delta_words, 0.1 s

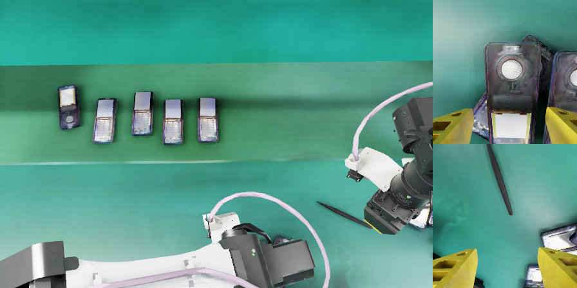R 301 642 197, 1 100 0, 69 0 72, 50. L 24 714 99, -5 98 18, 97 1 24, 57. Camera 763, 0 89 45, 100 0 0

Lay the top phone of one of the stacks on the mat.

R right 0 tipaway 0 open 1 L right 1 down 1 near 1 tipaway 0 close 1
